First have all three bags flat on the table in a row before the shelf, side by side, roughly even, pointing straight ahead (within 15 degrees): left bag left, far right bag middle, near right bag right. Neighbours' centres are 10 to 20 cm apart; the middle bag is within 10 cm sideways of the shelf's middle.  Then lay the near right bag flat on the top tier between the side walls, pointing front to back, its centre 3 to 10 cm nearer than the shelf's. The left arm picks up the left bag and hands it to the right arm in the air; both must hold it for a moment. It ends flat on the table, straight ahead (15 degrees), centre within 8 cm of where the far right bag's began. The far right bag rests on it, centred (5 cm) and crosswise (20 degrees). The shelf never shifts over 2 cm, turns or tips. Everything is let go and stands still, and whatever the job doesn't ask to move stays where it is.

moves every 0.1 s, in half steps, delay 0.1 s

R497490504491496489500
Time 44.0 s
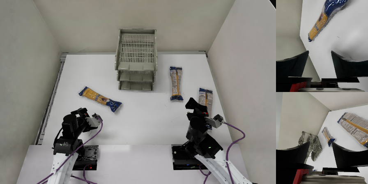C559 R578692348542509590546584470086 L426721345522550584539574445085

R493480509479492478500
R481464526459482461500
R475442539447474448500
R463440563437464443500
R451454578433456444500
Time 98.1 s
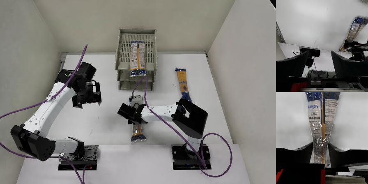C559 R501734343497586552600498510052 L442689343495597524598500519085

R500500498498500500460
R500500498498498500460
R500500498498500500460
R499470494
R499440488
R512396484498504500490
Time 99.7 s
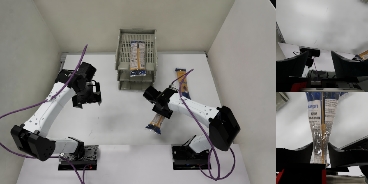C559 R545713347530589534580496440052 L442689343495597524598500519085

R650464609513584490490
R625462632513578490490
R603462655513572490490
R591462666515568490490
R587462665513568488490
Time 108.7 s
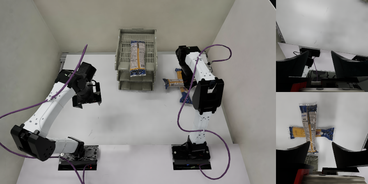C559 R580703388552585499503498400085 L442689343495597524598500519085

hold
hold
hold
hold
hold
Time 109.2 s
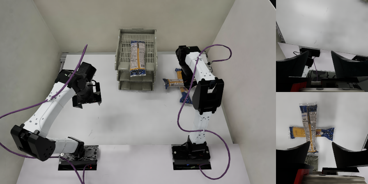C559 R580703388552585499503498400085 L442689343495597524598500519085

done
